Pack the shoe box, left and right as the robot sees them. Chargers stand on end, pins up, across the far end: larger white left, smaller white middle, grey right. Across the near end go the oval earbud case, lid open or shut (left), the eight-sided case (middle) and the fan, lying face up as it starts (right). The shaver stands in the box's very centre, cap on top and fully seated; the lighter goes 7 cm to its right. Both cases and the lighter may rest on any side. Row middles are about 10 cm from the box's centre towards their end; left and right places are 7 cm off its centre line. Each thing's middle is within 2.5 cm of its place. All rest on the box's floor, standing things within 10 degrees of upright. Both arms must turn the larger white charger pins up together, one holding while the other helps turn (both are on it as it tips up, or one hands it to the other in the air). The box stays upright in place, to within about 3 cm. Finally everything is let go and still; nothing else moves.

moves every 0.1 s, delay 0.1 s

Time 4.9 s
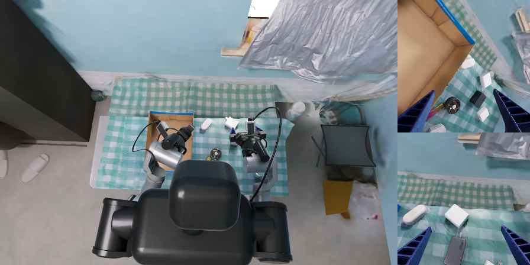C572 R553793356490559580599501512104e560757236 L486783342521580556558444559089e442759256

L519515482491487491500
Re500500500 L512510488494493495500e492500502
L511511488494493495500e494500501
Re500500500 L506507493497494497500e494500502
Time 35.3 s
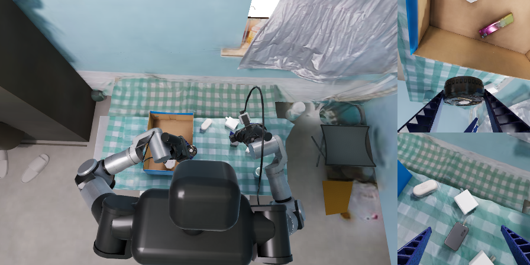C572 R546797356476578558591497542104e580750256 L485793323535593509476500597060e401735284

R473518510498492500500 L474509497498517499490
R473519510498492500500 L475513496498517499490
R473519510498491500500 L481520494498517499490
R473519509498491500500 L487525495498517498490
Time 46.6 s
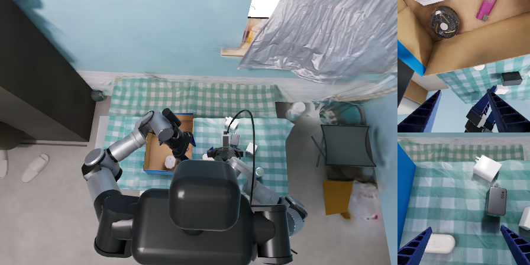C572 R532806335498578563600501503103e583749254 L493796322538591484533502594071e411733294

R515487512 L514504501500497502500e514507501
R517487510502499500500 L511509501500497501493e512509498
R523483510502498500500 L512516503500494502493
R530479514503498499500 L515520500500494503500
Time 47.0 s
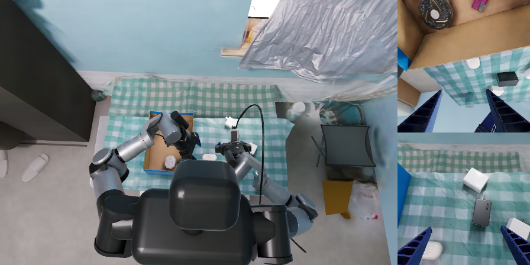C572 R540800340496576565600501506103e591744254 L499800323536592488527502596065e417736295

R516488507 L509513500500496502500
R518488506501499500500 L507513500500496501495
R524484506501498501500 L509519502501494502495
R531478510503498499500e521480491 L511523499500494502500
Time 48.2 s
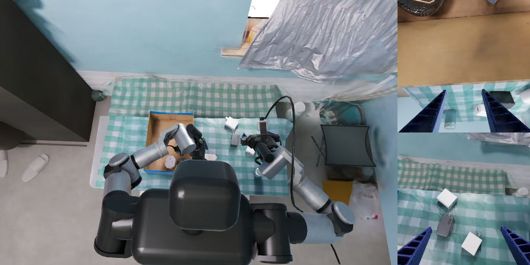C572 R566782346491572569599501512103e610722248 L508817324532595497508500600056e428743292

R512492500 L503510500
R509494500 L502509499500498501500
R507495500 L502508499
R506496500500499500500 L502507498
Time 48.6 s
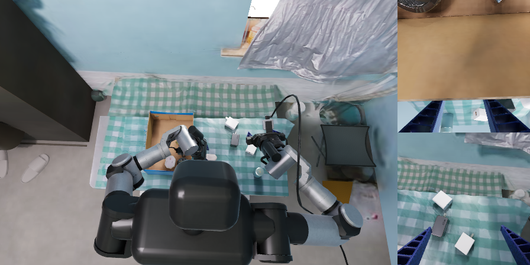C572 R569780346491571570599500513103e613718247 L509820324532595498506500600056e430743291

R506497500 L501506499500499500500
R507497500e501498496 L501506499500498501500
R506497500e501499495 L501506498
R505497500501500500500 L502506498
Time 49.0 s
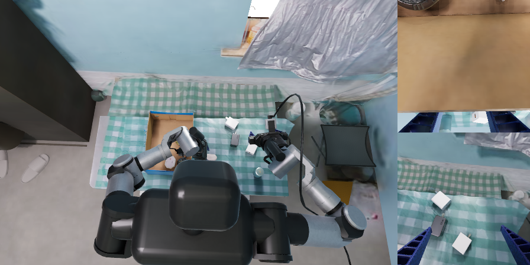C572 R571778346490571570599500514103e614715245 L510821324531595499504500600056e431744291

R504499500 L500504499
R502500500 L500503499
L500502499
L500502499
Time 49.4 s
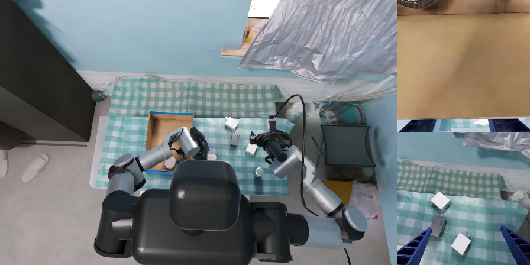C572 R572778346490571570599500514103e614715245 L510822324531595499503500600056e431744291

L500502499
L500502499
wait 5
L498487500501502500500
L497474500502504500500
L499477502505510499500
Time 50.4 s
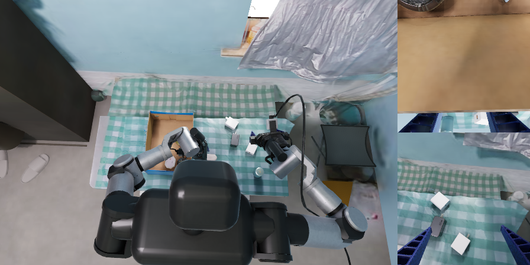C572 R572778346490571570599500514103e614715245 L509818323530595499506499600056e430743291

L501488502507516499500
L499494501507518500500
L500493501507518500500
L501493501507517500500
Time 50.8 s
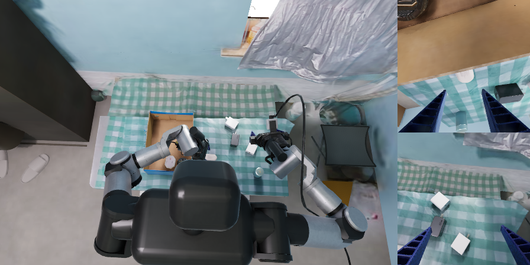C572 R572778346490571570599500514103e614715245 L509815324531595500528491596056e428741293

L501493500507517500500
L500493501507518500500
L501494501507518500500
L501494501507517501500e501498503
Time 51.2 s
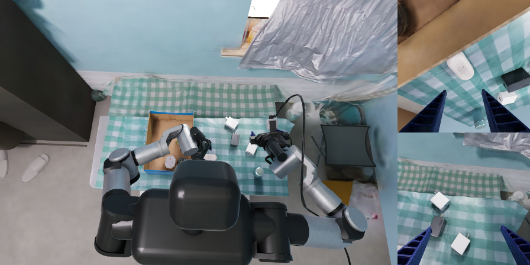C572 R572778346490571570599500514103e614715245 L509813324531595502552482584056e427739296

L501493499507518501500e501498502
L504493499506518500500
L503493499506518500500
L502495501507517501500
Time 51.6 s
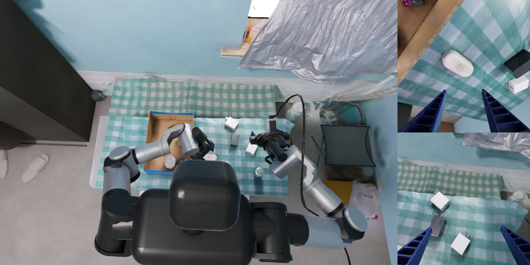C572 R572778346490571570599500514103e614715245 L510811324531595503574474562056e428737297

L503496500507517501500
L505497499507518501500
L505498499507518501500
L505500499506518500500
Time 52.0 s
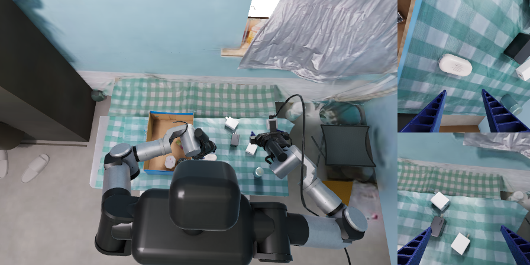C572 R572778346490571570599500514103e614715245 L511811324530595505588471537056e429735300

L504501498506517500500
L502503499507517501504e504501500
L502503500507518502500e504501500
L503503498506517502500
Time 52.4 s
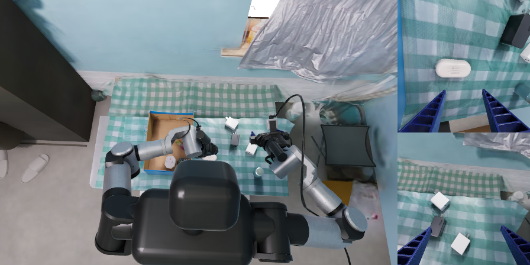C572 R572778346490571570599500514103e614715245 L512812323530595506594469513058e430734300

L501503501507517502500
L501503501507517501500
L500503501506517501500
L499504501506517502500
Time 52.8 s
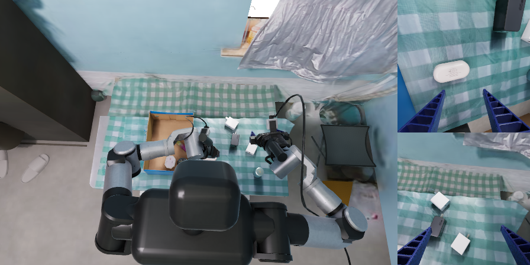C572 R572778346490571570599500514103e614715245 L513813322531595507594471485059e431733301

L499504502507517502500
L499504502507517502500
L499504502507517502500
L499504502507517502505
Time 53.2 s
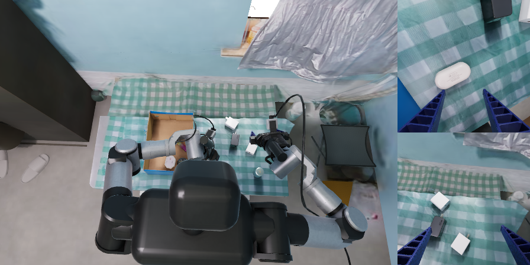C572 R572778346490571570599500514103e614715245 L514815322530595509586476455059e432732303

L499504502506517503505
L499503502506517503500e503501500
L501503501507517502500e502502499
L500504500506517502500
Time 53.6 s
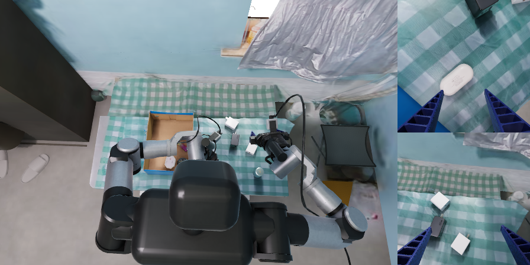C572 R572778346490571570599500514103e614715245 L513817323529595510574484435063e433731303

L500503499506518502500
L501503501506517502500
L500504501507517502500
L500504501507517502500
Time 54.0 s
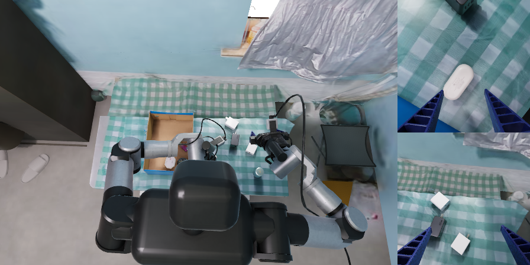C572 R572778346490571570599500514103e614715245 L513819323530595512552494415063e434730304

L500503500506518503500
L500502500507518503500
L500503501507517502500e501500500
L500504499506517502500e501501499
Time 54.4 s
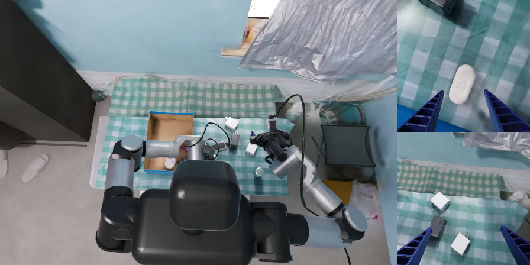C572 R572778346490571570599500514103e614715245 L513821323529595513531504405063e435729305

L501503498506517502500
L501501499503510502500
L502499499
hold
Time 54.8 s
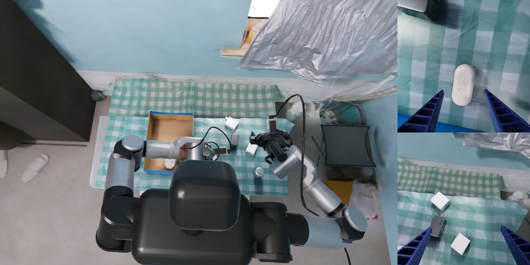C572 R572778346490571570599500514103e614715245 L513822323529595514513510401063e436728305

hold
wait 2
L502511502500501500500
L505523503
L503524501
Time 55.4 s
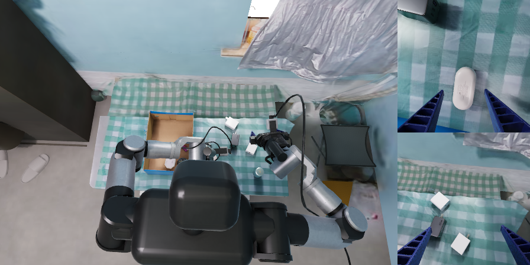C572 R572778346490571570599500514103e614715245 L515826324530595513511510401063e438730305

L502519501
L501511501500500500460
L500504500500500500460
L499501500500500500460
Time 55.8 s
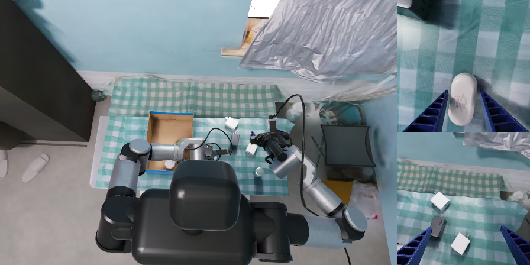C572 R572778346490571570599500514103e614715245 L515831324529595513512510401039e441732303

L500500500500500500462
L500500500500500500462
L500500500500500500462
L500483500499498500490
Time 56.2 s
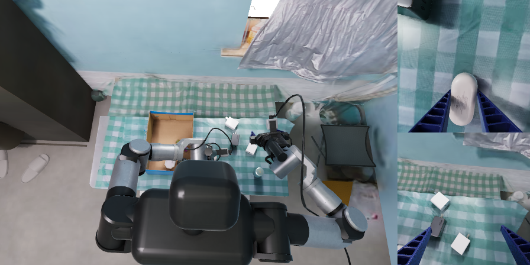C572 R572778346490571570599500514103e614715245 L515831324529595513512510401039e440731304

L500465500499495501490
L503456501497489501490
L504458499495484502490
L502459501495482503490e504491506
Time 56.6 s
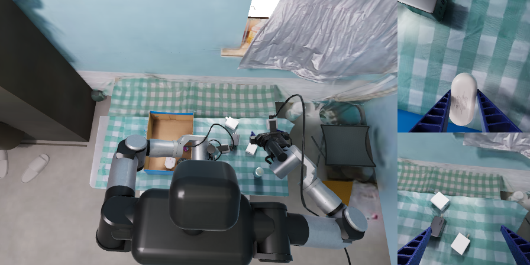C572 R572778346490571570599500514103e614715245 L514817324523596513528506404039e440727306

L503460501496483503490e506492505
L505476498498491500490
L505491499
hold
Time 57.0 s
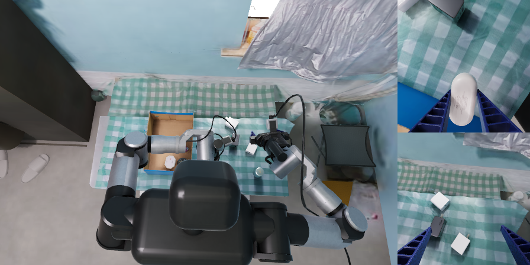C572 R572778346490571570599500514103e614715245 L515807324519597512541504409039e441724308

hold
hold
R500506498498502501500 L491487500498491502490
R499511497496504501500 L482475498496483503490
R498509497497502501500 L490480500498490501490
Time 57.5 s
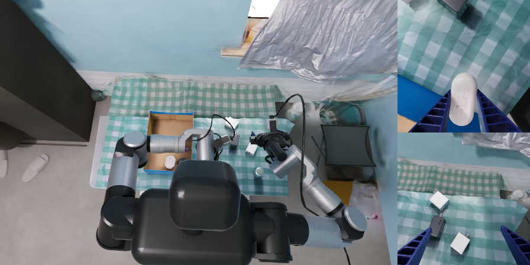C572 R572780345492573568599501511103e613716245 L511802324515598512553502415039e440723309

R497509498497502501496 L488483500499491502490
R498514496495504502500 L479478498497484504490
R496517495495505502494 L473477501498482503490
R497517496495506502500 L471481500498482503490
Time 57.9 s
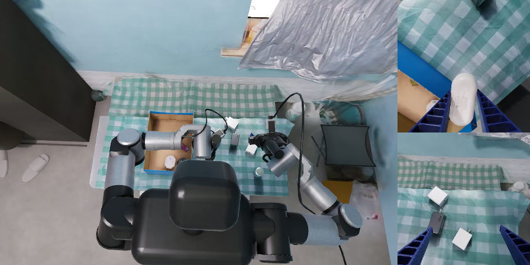C572 R572785344494576565600503506099e612720247 L503795324508599511569503428039e435720310

R496516496495505502495 L467487499498482504490
R497515496495505501500 L467489499499482504490
R498510497497503501500 L480494499499490502490
R497510498497503501500 L481496499499490502490
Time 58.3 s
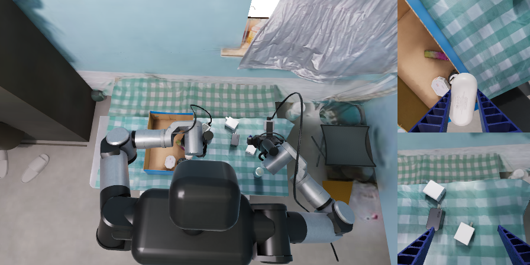C572 R571790343497580561600504500095e609724249 L491791324501599511583505445039e429718310

R497514497496505501500 L471496499499484503490e482486502
R497510497497503501500 L479498500500489502490e486483504
R498510497497503501493 L479498501501490503490
R498513496496505501493 L470498499500485504490
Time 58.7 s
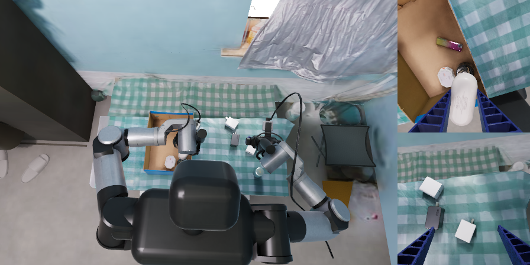C572 R571794342500582557600505494092e607727251 L481789324495599510592508463039e422715310

R497510497497503501500 L477499500500490503490
R497510498497503501500 L480500499500490503490
R497513496496505501500 L471500499501484504490e484486499
R497510497498503501500 L478500500500489503490e487483501
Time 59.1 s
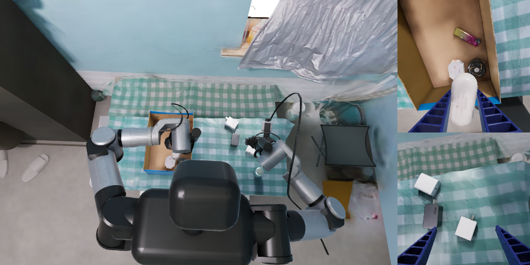C572 R571799341502585552599505487088e605730253 L469790324488599508598514483039e417713309

R497510497498503501494 L479500501501490503490
R497514496496505501494 L471502500502484504490
R497510497497503501500 L477502499501490503490
R498509498497503500500 L479505498501490503490
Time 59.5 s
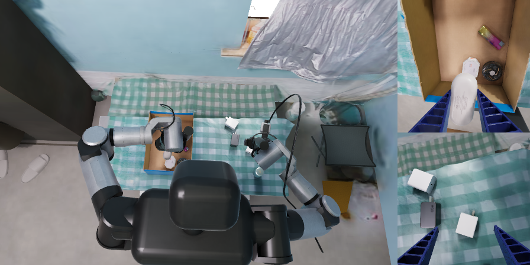C572 R570803340504587549598506482083e602733254 L460790325482598508598518499039e411709308

R498514496496505500500 L471508498503484504490e486493495
R497510497498503501500e491510501 L478506497502490503490e490490498
R497510497497504501493 L482509497502491503490
R498513496496506500493 L477516497503485504490
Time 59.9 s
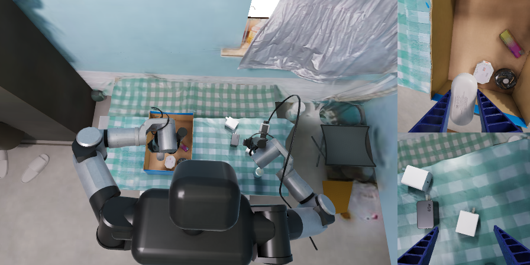C572 R570807339507589545597505476080e599736256 L452793324477597508596522518039e407709306

R497515496496506500494 L474526494503482505490
R497517495496506500500 L479530494504481505490
R497517496496506500500 L487533492504481506490
R496516495496506500500 L492535492504482506490
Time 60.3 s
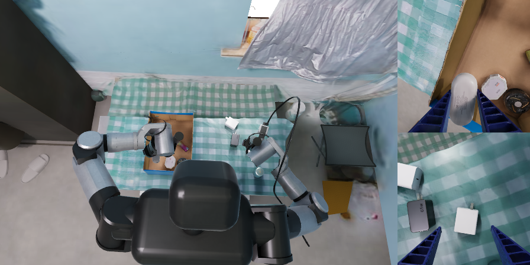C572 R569813337510591540595503468075e596739257 L443803323469595507587526542039e406713304

R497509497497503500500 L496521495502490503490
R497510497497503501500 L495521495503490503490
R497512497497505500500 L496527497505486504490e513514499
R497510496498504500500 L497523494502490504490e511510501
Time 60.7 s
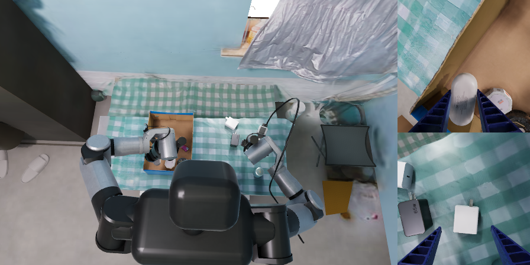C572 R569818336513593535592501461075e593741259 L442815320462592505574527562039e410720303

R497507498499502500500 L497517499501496502490
R498506498499502500500 L498518501
R497506498 L497518498
R498504499499501500500 L498514498
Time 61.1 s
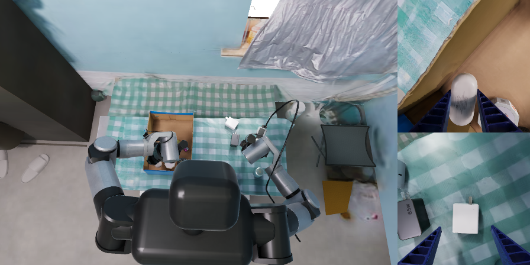C572 R568820335515593533591500459075e591743260 L441822320461592505571527565039e413724302

R498504499499501501500 L499511499
R498503499499501501500 L499510500
R498503499 L499508500
R497502499499501500500 L499507500
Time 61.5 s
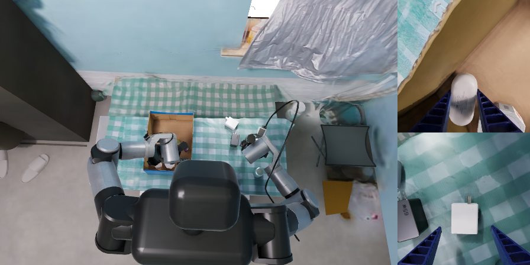C572 R569821335515594532591500458075e590743260 L440826320461592505571527565039e415726301

R497502499 L500506499501500501490
R497502500 L500506499
R498503499 L499506499
R498502499500501501500 L499505500
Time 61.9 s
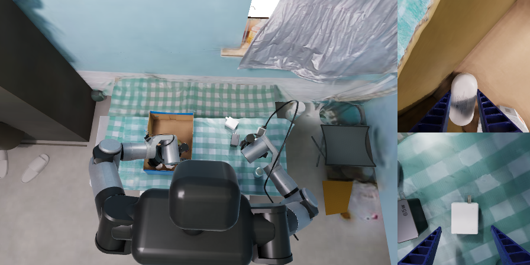C572 R568822335515594531590499457075e590743261 L440829319460591506571527565039e416727301

R498501499 L499503500
R498501499 L500501500
R497501499
R497501499
hold
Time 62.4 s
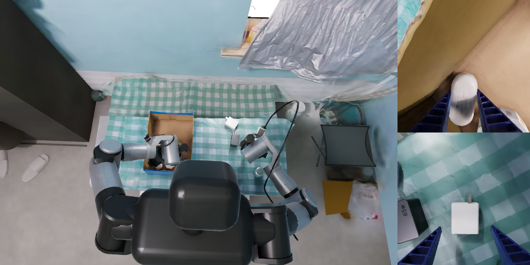C572 R568822335515594531590500456075e589744261 L440829319460591506571527565039e416728301

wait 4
R501512503500502500500 L500500500500500500514
R502524506500505500500 L500500500500500500514
R504523504499504499500 L500500500500500500512
R504518503
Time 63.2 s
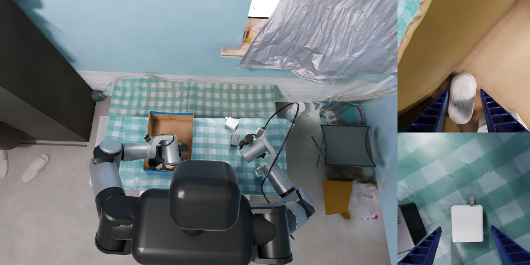C572 R568828336516594530588501453075e587745262 L440829319460591505571527565051e416728301

R503509503500500500460
R502503501500499500460
R501500501500499499460
R502499501500500499460
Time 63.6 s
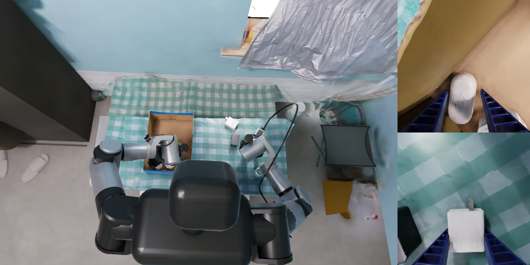C572 R568832337516594530588501453046e585746262 L440829319460591505571527565052e416728301

R502499500500500499460
R501500500500500500460
R497484500500498501490 L503486500499500499500
R493468499499496502490 L506472500
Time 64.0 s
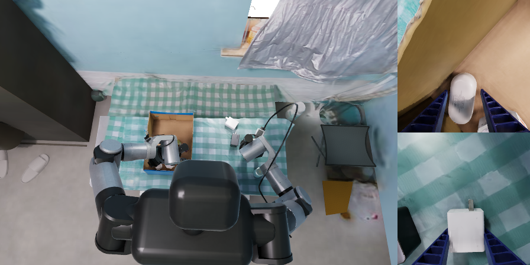C572 R568830336515594529588500453046e586745262 L440828319459591504571528565052e414726301

R485466500500490505490 L512467503499504493500
R478471499499485508490 L516471501498507487500
R476475496499484508490 L517472502498508486500
R476476497501484508490 L520472502498508486500
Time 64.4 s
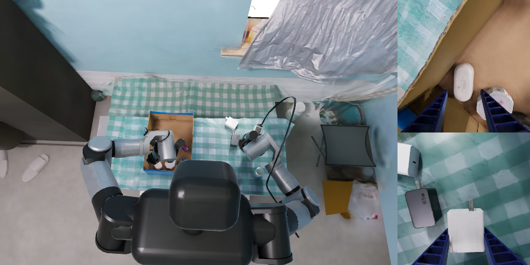C572 R560817335500596529595509470046e592741262 L445816319473596504579520558052e408719302

R474477496501483509490 L521472503498508486500
R475478496501484509490 L520473504498508486500e482488493
R474478497503484508490e504497496 L521473504499508486500e483490492
R474478496504484508490e503498496 L521474502499508486500
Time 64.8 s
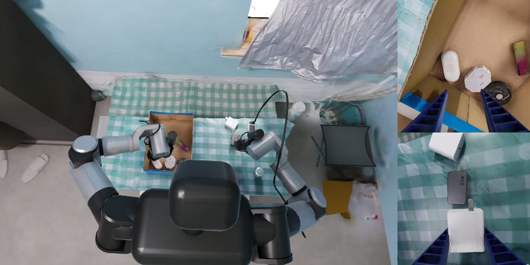C572 R549808333481594529598521495046e595738262 L453805321492600503588505547052e400713300

R472479494503484510490 L521475502500508487500
R474478496504484509490 L520475503501508487500
R475478497505485509490 L521474503501508486500
R473479496506485509490 L521474503501508486500
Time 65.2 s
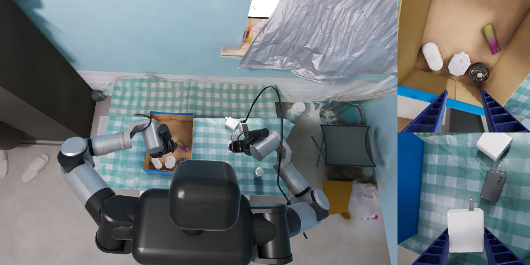C572 R538801331464589527593533517046e597737261 L461796321510600502592490537052e396709298

R474479495507486509490 L520474503501508487500
R473479495507486509490 L520474503501508487500
R474479495508486509490 L520474503502507486500
R474478495509487510490 L520475503502507486500e492500492
